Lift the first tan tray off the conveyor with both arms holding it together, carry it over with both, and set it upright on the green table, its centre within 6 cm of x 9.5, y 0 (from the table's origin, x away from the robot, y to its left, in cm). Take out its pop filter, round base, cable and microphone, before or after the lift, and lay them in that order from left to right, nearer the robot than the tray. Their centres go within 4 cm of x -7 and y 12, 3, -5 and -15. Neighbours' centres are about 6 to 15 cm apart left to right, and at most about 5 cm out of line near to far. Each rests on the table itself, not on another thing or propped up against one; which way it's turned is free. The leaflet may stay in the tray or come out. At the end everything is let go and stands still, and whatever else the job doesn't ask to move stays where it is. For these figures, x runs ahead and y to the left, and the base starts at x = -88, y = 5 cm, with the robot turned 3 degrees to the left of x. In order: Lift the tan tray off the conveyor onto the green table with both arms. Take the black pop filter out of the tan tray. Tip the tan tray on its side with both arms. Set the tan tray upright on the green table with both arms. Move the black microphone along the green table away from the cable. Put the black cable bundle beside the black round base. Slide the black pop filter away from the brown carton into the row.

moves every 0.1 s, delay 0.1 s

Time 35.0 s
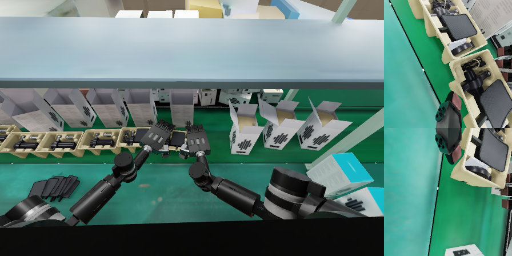C553 R497711373420547537557540572117e567632275 L460710379576563515537476410118e395647262 E500552

Re497500495
Re497500495
Re497500495
R500501500500500500492 L500501500500500500491
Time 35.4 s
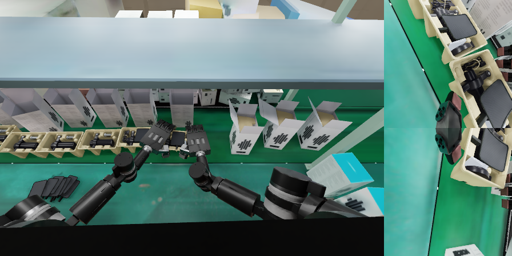C553 R497711373420547537557540572117e567632276 L460711379576563515537477410118e395647262 E500552

R500501500500500500492 L500501500500500500491
hold
hold
hold
